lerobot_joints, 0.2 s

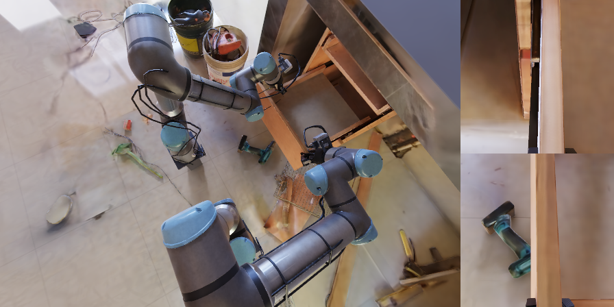R joints 84 -98 115 -107 -68 86, 442 -90 525, 5 37 -93, 100 -5 4, 18. L joints 73 -83 125 -162 -83 -195, 585 264 444, 50 -3 -86, -2 -100 3, 19. Camera 44 -105 1309, 15 22 -96, 85 -52 1
{"right_j1.pos": 83.6, "right_j2.pos": -98.1, "right_j3.pos": 115.0, "right_j4.pos": -107.5, "right_j5.pos": -67.9, "right_j6.pos": 85.9, "right_grip.pos": 20, "left_j1.pos": 72.8, "left_j2.pos": -82.7, "left_j3.pos": 125.0, "left_j4.pos": -161.7, "left_j5.pos": -83.0, "left_j6.pos": -195.0, "left_grip.pos": 22}

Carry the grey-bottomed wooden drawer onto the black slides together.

{"right_j1.pos": 83.7, "right_j2.pos": -97.3, "right_j3.pos": 114.2, "right_j4.pos": -107.8, "right_j5.pos": -68.0, "right_j6.pos": 86.1, "right_grip.pos": 0, "left_j1.pos": 72.9, "left_j2.pos": -82.2, "left_j3.pos": 124.3, "left_j4.pos": -161.8, "left_j5.pos": -83.1, "left_j6.pos": -194.8, "left_grip.pos": 0}
